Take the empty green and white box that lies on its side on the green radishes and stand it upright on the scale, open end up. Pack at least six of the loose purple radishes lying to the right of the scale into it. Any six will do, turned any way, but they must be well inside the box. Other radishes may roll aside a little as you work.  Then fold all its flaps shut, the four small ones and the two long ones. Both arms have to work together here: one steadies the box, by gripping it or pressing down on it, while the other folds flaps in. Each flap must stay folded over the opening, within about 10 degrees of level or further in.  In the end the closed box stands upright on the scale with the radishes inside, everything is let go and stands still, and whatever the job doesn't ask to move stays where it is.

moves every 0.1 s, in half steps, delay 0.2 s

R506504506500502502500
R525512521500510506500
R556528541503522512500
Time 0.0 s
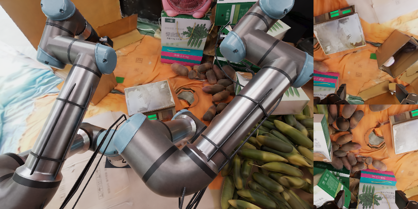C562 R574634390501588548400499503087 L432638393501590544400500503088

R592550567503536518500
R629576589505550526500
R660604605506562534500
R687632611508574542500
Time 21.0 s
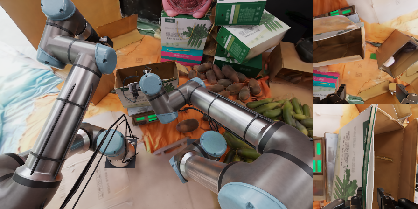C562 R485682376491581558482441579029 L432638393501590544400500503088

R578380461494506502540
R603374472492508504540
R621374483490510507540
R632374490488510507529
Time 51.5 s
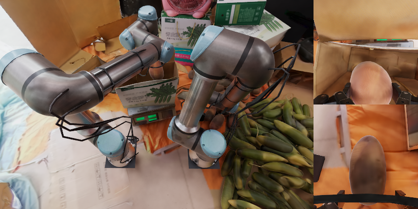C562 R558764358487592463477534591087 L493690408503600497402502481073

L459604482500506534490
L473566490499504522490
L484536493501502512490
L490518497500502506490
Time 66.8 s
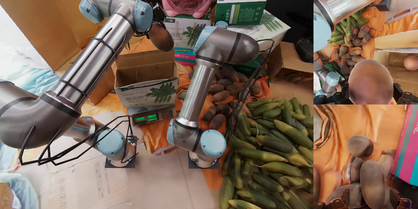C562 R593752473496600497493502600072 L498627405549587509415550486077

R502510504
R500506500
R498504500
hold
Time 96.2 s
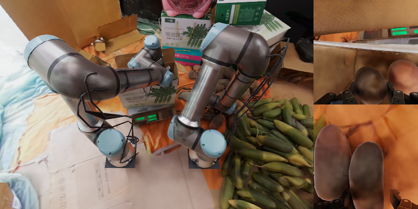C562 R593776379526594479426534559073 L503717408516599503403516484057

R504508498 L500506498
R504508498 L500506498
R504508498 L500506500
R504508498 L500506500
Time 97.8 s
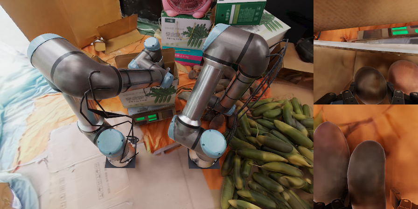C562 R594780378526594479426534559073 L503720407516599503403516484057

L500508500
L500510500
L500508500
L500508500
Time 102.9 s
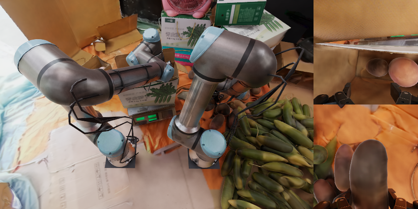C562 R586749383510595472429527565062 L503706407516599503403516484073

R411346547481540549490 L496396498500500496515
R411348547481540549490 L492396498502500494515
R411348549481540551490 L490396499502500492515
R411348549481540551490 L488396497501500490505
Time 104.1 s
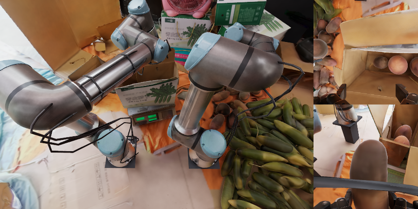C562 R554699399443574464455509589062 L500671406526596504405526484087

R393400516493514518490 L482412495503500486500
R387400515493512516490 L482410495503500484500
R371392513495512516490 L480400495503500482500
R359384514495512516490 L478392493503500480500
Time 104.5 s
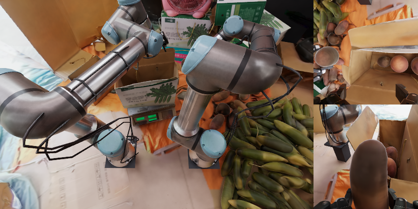C562 R541685401432565467462508592062 L497659405533594505407533484087

R388410510497510512490 L482416495503500484500
R384408509495510512490 L482412495503500484500
R380406509495510512490 L480410495503500484500
R368396510495512514490 L478400495503500482500
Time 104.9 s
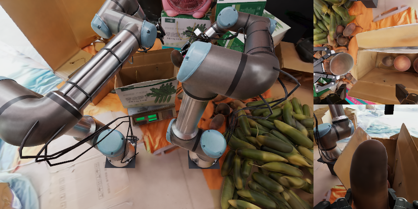C562 R525673403426560469466507594062 L495648405540592506410540485087

R372398509495510514490 L478402495503500482500
R380404509495510514490 L480408495503500484500
R412430507497506510490 L486434495501500488500
R442454503498504506490 L492456496502500492500
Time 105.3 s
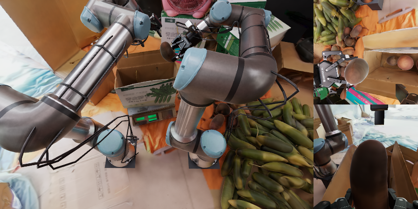C562 R510661404422555471470508595062 L492637404546588508413547485087

R468474502 L496476498
R484486501 L498488500
R494492500 L498494500
R498496500
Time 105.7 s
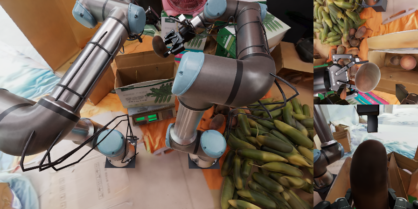C562 R502655405419552472472508596062 L491630404550586508415550486087

hold
hold
hold
hold
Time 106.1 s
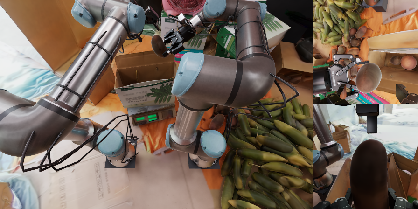C562 R501654405419552472472508596062 L491630404550586508415551486087

hold
R502500502502500492490 L506510502
R504500502505498486490 L510518501
R506500504507498480490 L516526503
R506500504509498475490 L518534503
R506500504507498480490 L520536503
R504500504505498486490 L520538503
R502500502504498492490 L520540503
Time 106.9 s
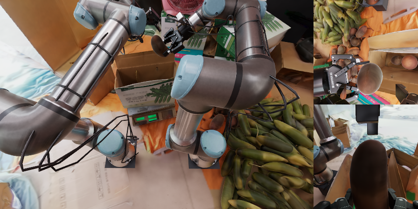C562 R502654405423558473472508596062 L492632404550586509415551486087

L520540503
L520540505
L522540505
L516532503500500502460
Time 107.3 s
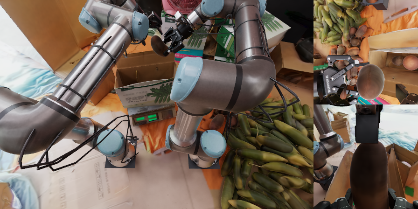C562 R502654405426562473472507596062 L494636404550586509415551486087

L512524501500500502460
L506516500500500502460
L504510500
L502506500498500500460
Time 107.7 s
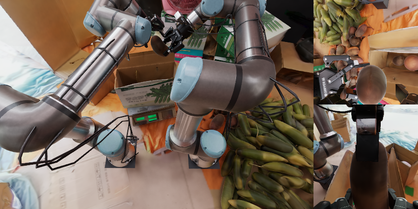C562 R502654405427563473471507596062 L497639405550586509415551486082

L500504500498500500460
R500498500500502500525 L500500498498500500460
R500498500500502500525 L498500498498500500460
R512484505500502500525 L498490498498500500460
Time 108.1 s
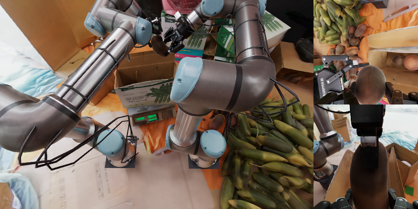C562 R503654406427563473471507596062 L497640405549587509415550486054

R525470509500502500525 L498480498
R543450516500500500521 L500462500
R557436521500500500505 L500446500
R561434521 L500444500
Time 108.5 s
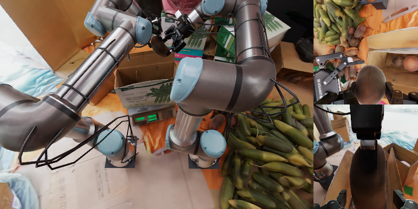C562 R504652406427563474472507596084 L496640405549587508414550486054

R559434521 L500446500
R549446517 L500452500
R539456514 L500460500
R527472508 L500470500
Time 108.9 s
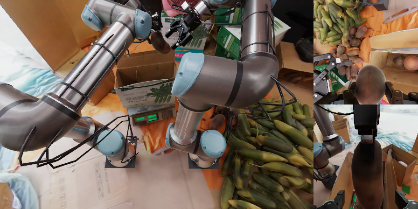C562 R510644408427563474472507596087 L497634405549587508414550486054

R516484505 L500480500
R510492503 L500486500
R506498502 L500490500
R504500502 L500494500
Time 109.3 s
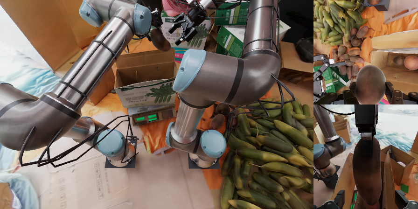C562 R514640409427563474472507596087 L497630405549587508414550486054

L500494500
hold
hold
hold
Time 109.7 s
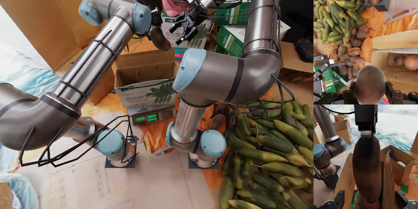C562 R514640410427563474472507596087 L497630404549587508415550486054

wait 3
R502506502
R514520507502498500500
R533544514506496498500
R555574523512494495500
R580604529518492493500
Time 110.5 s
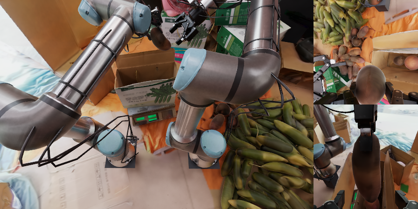C562 R515641410427563474472507596087 L497629405549587508415550486054

R604636534521490489500
R626664535525488487500
R646690532529486484500
R664712523531482482500
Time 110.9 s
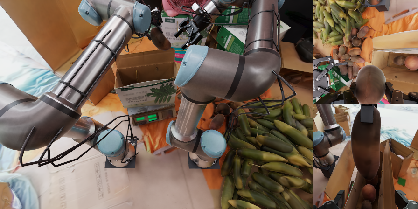C562 R524652413429567476469501595087 L497629405549587508415550486054

R631668515523486485500
R640680504525484483500
R650692489525482481500
R667718474527480476500
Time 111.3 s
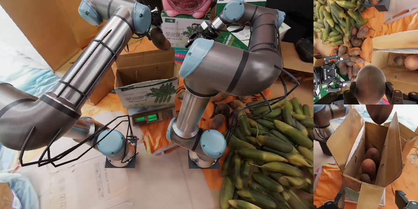C562 R541675417436574480463492592087 L497629405549587508415550486054

R633676474521484481500
R640686460521482479500
R643692442521480477500
R654708421522476473500
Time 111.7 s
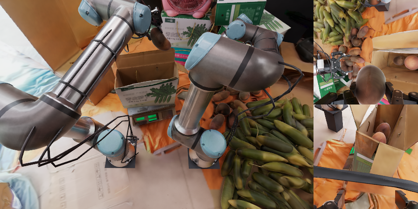C562 R559698415444581484455486588087 L497629405549587508415550486054

R622664433517482479500
R621666417515480477500
R617662401513480475500
R618668383512476473500
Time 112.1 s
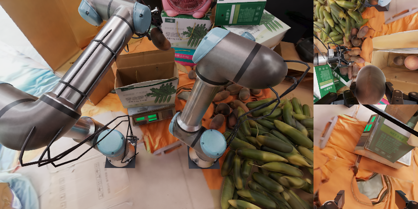C562 R576721408453587487446484583087 L497629405549587508415550486054

R612668365510476471500
R602658356508476469500
R588640351506476472500
R572620352502478472500
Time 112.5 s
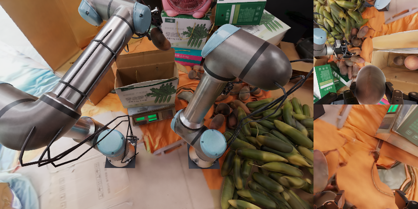C562 R590740395464593488437486577087 L497629405549587508415550486054

R556600359501478474500
R543582369499482478500
R531564382499484480500
R522550399497486484500
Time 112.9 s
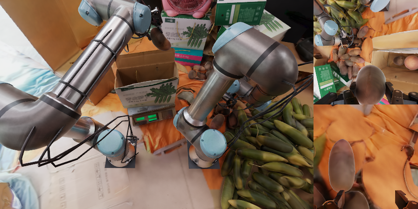C562 R600756378477596487429492570087 L496629405549587508415550486054

R515536419497490488500
R509524441498492492500
R506514464498496494500
R503508478
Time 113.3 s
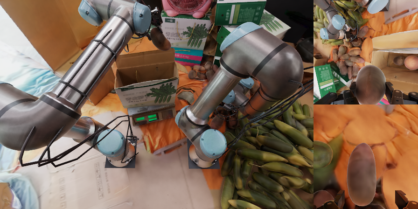C562 R603763365484598485425498566087 L496629405549587508415550486054

R501504488
R500502494
hold
hold
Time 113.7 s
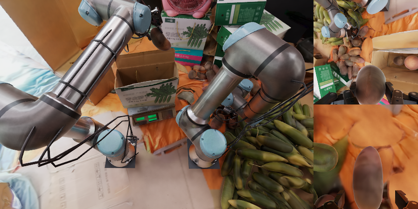C562 R603764362486598484424500565087 L496629405549587508415550486054

hold
L504520508
L519576525498500506490
L538654542497500512490
L555742551493500522490
L548714541495500520490
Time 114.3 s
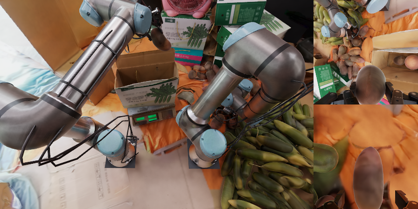C562 R603764362487598484424500565087 L497632406549587508414550486054

L550762533495500524490
L533696518497500518490
L530736506497500522490
L524754491497500524490
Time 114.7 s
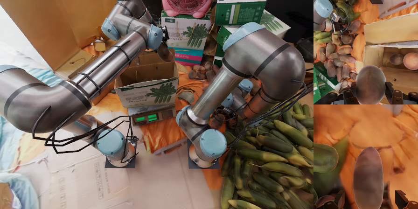C562 R603764362487598484424500565087 L504659411541591506410542485054

L515706489497500520490
L509700479497500520490
L501656478499500516490
L499610482499500512490
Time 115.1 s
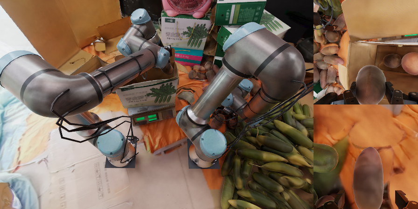C562 R603764362487598484424500565087 L507686411533594505407534485054

L497570486498500508490
L498540492
L498520496
L498512498
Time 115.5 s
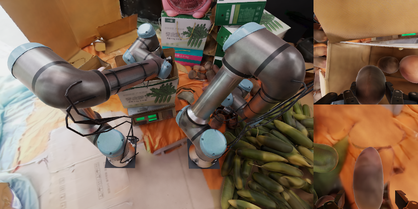C562 R603764362487598484424500565087 L507700409528596504405528485054

L498506498
L498504500
hold
hold
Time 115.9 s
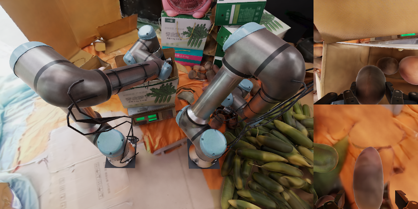C562 R603764362487598484424500565087 L507702409527596504405528485054

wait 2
R500502500 L500500500
R500504500 L500502500
R500506498
R500508498 L500504500
R500508498 L500506500
R498508498500502500500 L500506500
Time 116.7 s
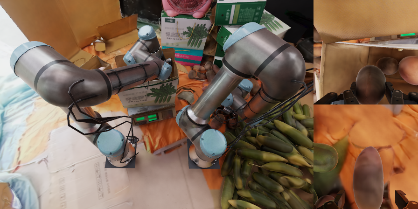C562 R603764362487598484424500565087 L507703409527596504405527484054

R498508496 L500508500
R498508496 L500508500
R498508496 L500508500
R498508496500502502500 L500506498
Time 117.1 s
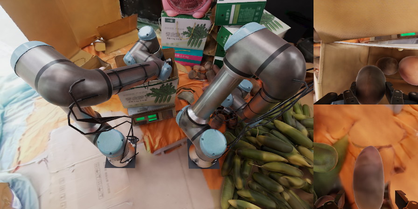C562 R604765362487598484424500565087 L507703409527596504405528484054

R498508496 L500506498
R498508496 L500506498
R498508498500502500500 L502506500
R496508498 L502506500
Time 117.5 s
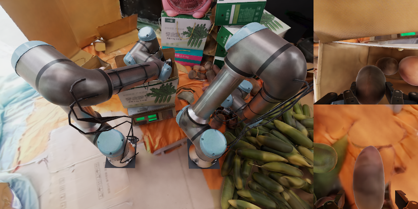C562 R603766361486598484425500566087 L507704409527596504405528484054

R496508498 L502506500
R496508496500502500500 L500506500
R496508496 L500506500
R496508496 L500506498
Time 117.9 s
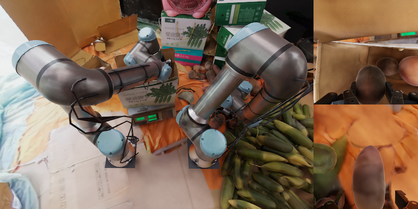C562 R603767361486598484425500566087 L507705409527596504405528484054

R498510496500502500500 L500506498
R498510496 L500506498
R498510496 L502506500
R498508498500502500500 L502506500
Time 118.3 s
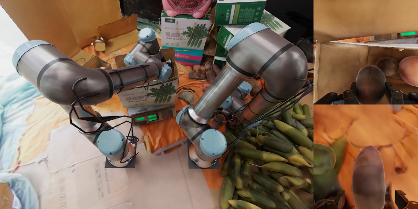C562 R603768361486598485425500567087 L507705409527596504405528484054

R498508498 L502506500
R498508498 L500506500
R496508498 L500506500
R496508496 L500506500
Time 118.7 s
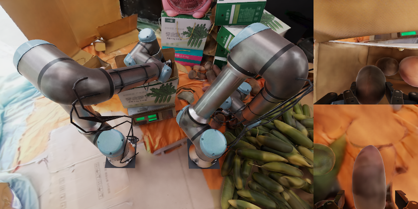C562 R603769361486598485426500567087 L507706409527596504405528484054

R496508496 L500508500
R498508496500502502500 L500508498
R498508496 L500508498
R498508498 L500506498
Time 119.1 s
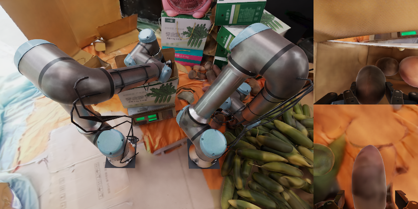C562 R603770361486598485426500567087 L507707409527596504405528484054

R498508498 L502506500
R498508498 L502506500
R498508498 L502506500
R498508498 L502506500
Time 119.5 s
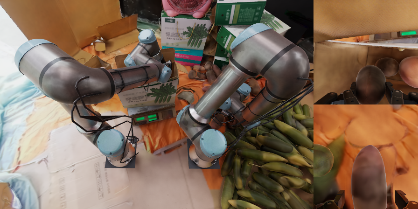C562 R603771360486598485426500568087 L507708409527596504405528484054

R498508498 L500506500
R498508498 L500506498
R498508496 L500506498
R498508496 L500506498
